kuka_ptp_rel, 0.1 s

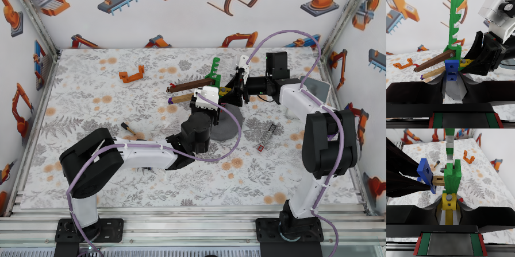R joints 8 104 72 -12 -66 -40, 405 -110 164, 18 94 -29, 98 -19 0, 34. L joints -60 107 60 46 -48 1, 359 -59 201, 98 -20 -1, -20 -98 2, 30. Camera -177 -3 948, 50 -1 -87, 0 -100 1

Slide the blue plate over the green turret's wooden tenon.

R: GRIP(0.0)
L: PTP_REL {A1 -0.07, A2 -0.03, A3 0.05, A4 -0.12, A5 -0.05, A6 0.00}
L: GRIP(0.0)
